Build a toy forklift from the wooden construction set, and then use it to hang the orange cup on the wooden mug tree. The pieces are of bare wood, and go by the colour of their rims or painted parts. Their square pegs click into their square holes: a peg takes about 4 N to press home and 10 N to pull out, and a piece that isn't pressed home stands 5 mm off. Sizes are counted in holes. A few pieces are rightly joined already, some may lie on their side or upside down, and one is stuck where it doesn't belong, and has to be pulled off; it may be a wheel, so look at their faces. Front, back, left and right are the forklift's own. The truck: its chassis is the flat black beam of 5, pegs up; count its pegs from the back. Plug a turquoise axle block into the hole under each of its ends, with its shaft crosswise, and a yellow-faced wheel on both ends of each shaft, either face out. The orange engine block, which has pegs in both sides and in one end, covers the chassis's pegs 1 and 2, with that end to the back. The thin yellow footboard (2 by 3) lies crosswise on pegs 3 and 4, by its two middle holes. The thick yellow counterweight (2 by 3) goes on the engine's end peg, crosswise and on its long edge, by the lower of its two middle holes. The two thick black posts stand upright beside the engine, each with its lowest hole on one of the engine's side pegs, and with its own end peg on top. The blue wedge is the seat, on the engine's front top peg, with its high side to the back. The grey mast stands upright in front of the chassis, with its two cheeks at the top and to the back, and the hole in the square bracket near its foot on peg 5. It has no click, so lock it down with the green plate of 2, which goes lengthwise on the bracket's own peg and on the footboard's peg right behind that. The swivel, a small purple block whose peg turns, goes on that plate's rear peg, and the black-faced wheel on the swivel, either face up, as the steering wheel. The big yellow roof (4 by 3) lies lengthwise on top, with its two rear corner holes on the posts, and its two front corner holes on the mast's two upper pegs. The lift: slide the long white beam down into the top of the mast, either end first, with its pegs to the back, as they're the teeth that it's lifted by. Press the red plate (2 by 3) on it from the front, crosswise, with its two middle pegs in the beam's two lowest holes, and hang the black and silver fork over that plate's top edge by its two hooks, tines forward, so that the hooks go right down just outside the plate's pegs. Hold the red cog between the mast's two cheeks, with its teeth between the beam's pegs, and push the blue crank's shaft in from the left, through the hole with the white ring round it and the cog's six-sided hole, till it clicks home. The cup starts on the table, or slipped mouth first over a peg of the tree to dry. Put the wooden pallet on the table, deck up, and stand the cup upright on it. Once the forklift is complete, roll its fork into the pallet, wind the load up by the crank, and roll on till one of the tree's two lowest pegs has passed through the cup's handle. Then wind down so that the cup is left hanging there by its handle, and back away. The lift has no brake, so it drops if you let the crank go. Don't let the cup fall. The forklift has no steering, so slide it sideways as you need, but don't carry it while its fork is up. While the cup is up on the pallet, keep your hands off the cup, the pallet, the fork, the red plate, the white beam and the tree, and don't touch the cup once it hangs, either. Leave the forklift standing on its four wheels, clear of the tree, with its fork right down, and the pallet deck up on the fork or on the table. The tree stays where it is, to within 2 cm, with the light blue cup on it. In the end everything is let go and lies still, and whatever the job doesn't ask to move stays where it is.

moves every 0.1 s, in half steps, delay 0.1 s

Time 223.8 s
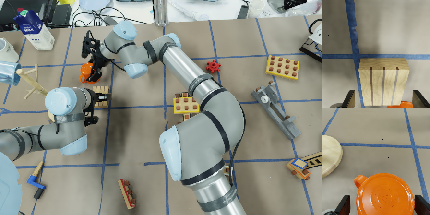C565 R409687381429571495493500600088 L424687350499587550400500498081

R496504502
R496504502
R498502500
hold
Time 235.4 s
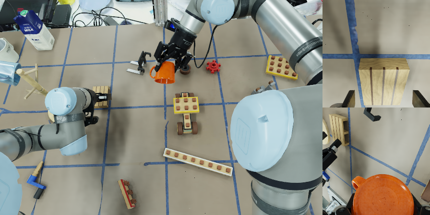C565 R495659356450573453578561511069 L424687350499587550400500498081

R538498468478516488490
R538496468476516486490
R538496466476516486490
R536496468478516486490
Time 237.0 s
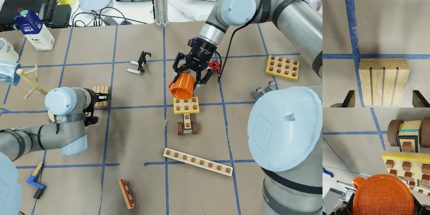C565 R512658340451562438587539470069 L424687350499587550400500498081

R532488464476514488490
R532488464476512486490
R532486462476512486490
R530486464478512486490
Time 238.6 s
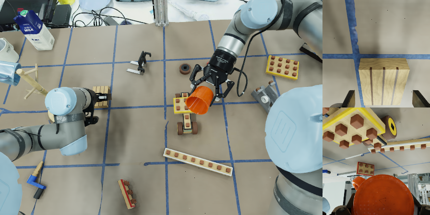C565 R525653322450546426583502445069 L424687350499587550400500498080

R526480464476510486490
R524478464476510486490
R524478464476510486490
R522478466478508488490
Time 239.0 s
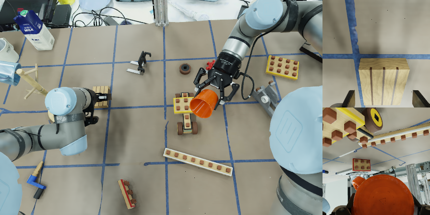C565 R528651318450541424581491442069 L424687350499587550400500498080

R522480468478508488490
R520480470480506490490
R518482472482506490490
R516482476484506490490
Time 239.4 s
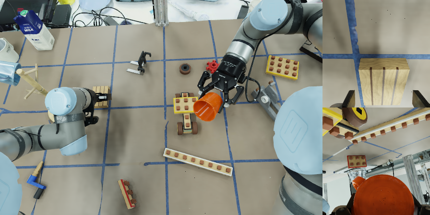C565 R530648314449536422578482441069 L424687350499587550400500498080

R514484478486506492490
R514484480486506492490
R512486482488504494490
R510488484490504494490
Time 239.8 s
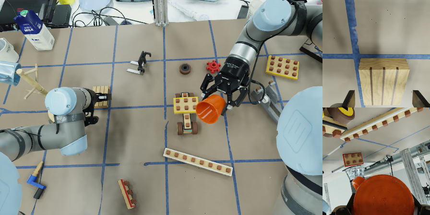C565 R532647311448532421576475440069 L424687350499587550400500498080

R510488486492502494490
R508490488492502494490
R508490488492502496490
R508490490492502496490
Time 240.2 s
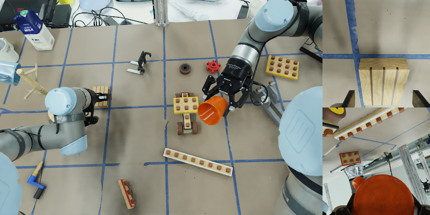C565 R533646309448530420575471441069 L424687350499587550400500498080

R506490490494502496490
R506492490494502496490
R506492492496502496490
R506492492496502498490
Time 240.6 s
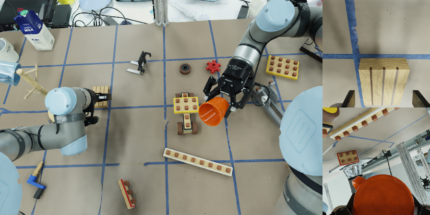C565 R534645308448529419574467441069 L424687350499587550400500498080

R506492492496502498490
R506492492
R504492494496502498490
R504494494
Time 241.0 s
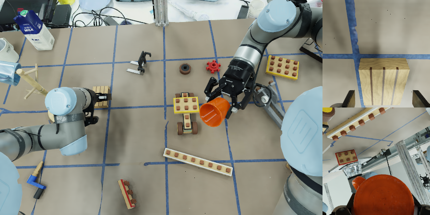C565 R534644307448528419573466441069 L424687350499587550400500498080

R504494494496502498490
R504494494496502496490
R504494494496502496490
R506492492
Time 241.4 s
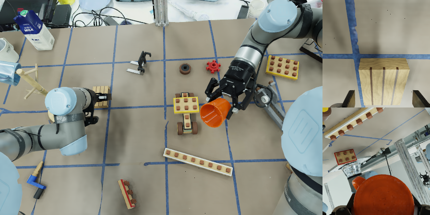C565 R535644307448527419573464441069 L424687350499587550400500498080

R504494494496502498490
R504494496
R502496498
R502496498
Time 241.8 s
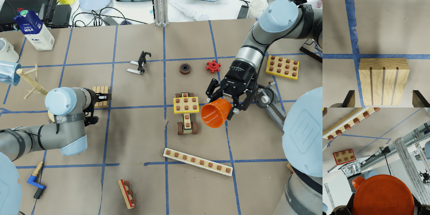C565 R535643306448526419572462442069 L424687350499587550400500498080

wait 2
L520490500500506502500
L574462497502520504500
L654420484502544510500
L742370462504568514500
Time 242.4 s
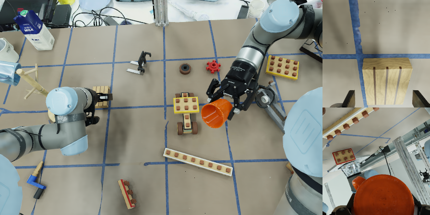C565 R535643306447525419572462442069 L428686350500587550400500501080

L712384464504560514500
L763352427506574516500
L697386438506556512500
L741356398508570514500
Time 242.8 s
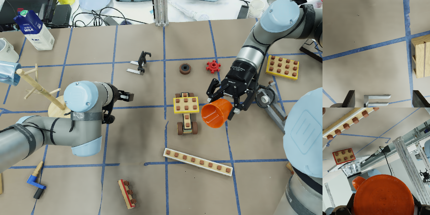C565 R535643306447526419572462441069 L454671345508586550404494527080

L683388414506554512500
L717360372508566514500
L663392396506550510500
L681372362508560512500
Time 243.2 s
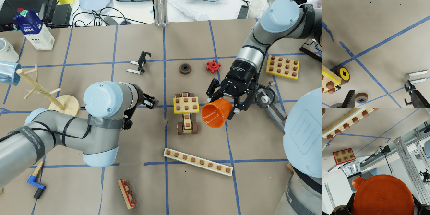C565 R535643306447526419572462441069 L480656334516585549414488550080

L670372350508560512500
L633398379506548510500
L603416395506538508500
L563446431504524504500
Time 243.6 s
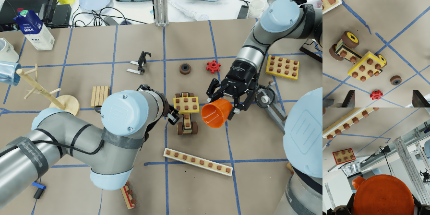C565 R535643306447526419572462441069 L499642318524585547429483568080

L538466460502514502500
L520480478502508502500
L510490490
L506494496
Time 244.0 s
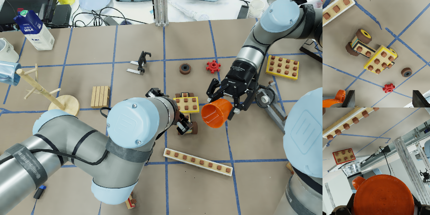C565 R535643306447526419572462441069 L505637312526585546434481573080

L502496498
hold
hold
hold
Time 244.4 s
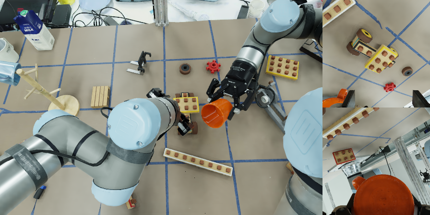C565 R535643306447526419572462441069 L506637312526585546435480573080

hold
L532496492504508502500
L602486469514526508500
L671476440524542512500
L689476428526546514500
L653482438522536510500
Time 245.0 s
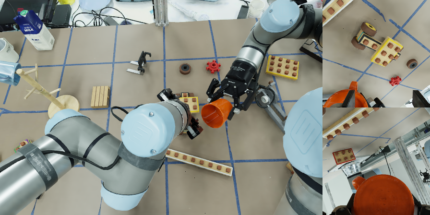C565 R535643306447526419572462441069 L515635309528583548442475577080

L604490457514524506500
L558496475508514504500
L528500488504506502500
L512502494
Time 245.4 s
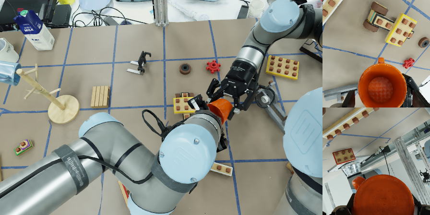C565 R535643306447526419572462441069 L530633302531580550453467582080

L506504498
L502504500
hold
hold
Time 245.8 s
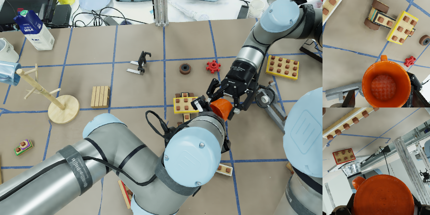C565 R535643306447526419572462441069 L531633302532580551454466582080

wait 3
L500504506498500500505
L502510512498500500505
L504516516498500500505
L504518518498502502505
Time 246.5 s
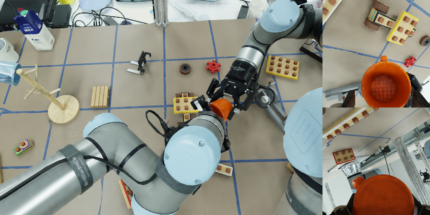C565 R535643306447526419572462441069 L531634302531580550454467582081

L506518520
L504516518
L506516516
L506516514
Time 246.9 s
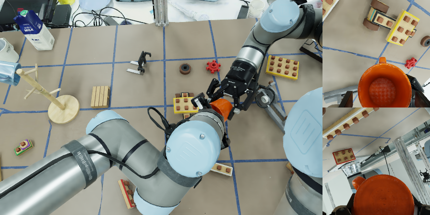C565 R535643306447526419572462441069 L532636305531581550454467583086

L506514512
L506514510
L506512508
L506512508
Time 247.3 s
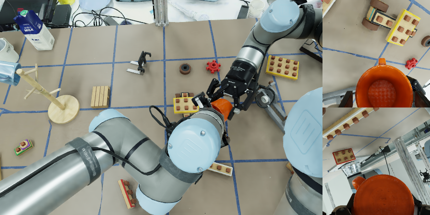C565 R535643306447526419572462441069 L533638306531581549454467583086

L504510506
L504508506
L504508506
L504506506
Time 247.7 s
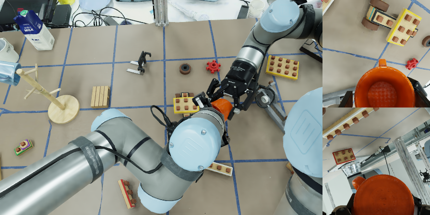C565 R535643306447526419572462441069 L533639307531581549454467583086

L504506506
L504506506
L504506504
L504506504
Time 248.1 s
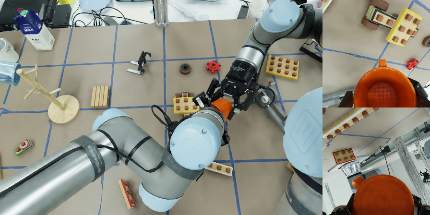C565 R535643306447526419572462441069 L533640308531581549454467583086

L504506504
L504506504
L504506504
L504506504
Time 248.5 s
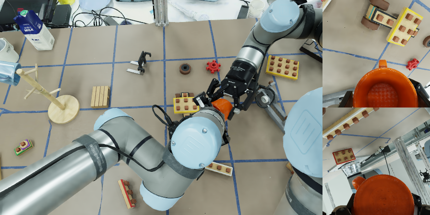C565 R535643306447526419572462441069 L534641308531581549454467583086

L502506504
L502504504
hold
hold
